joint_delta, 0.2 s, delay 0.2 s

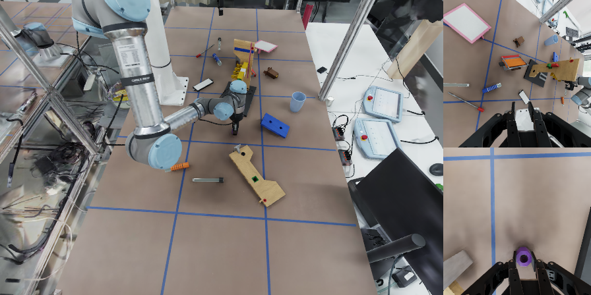R joints 38 -74 96 -74 115 -120, 445 -327 20, 0 -1 -100, 1 100 -1, 35. L joints -52 -83 -138 -116 -132 -81, 328 323 345, 9 -45 -89, 17 -87 46, 33. Camera 414 -1141 1008, -3 58 -82, 100 6 0

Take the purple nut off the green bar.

R498501496504501500466 L500500500500500500499
